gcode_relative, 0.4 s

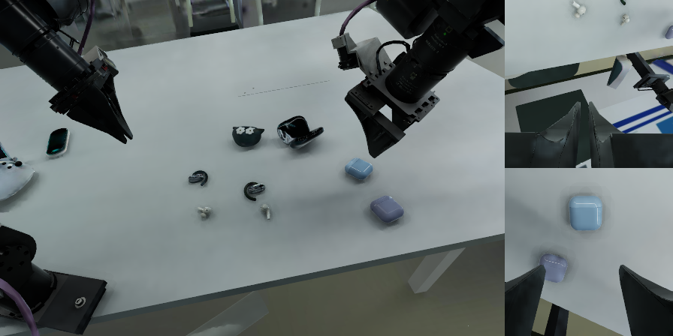R 315 -130 112, 26 33 -91, 81 -59 1, 74. L 192 269 200, 6 -44 -90, 50 -76 41, 8. Camera -85 -7 427, 68 21 -70, 19 -98 -10

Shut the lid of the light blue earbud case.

T1 G91 G1 X0.5 Y0.1 Z1.8 A0.0 B0.0 C0.0 S74.5
T2 G91 G1 X0.0 Y0.0 Z0.0 A0.0 B0.0 C0.0 S8.7
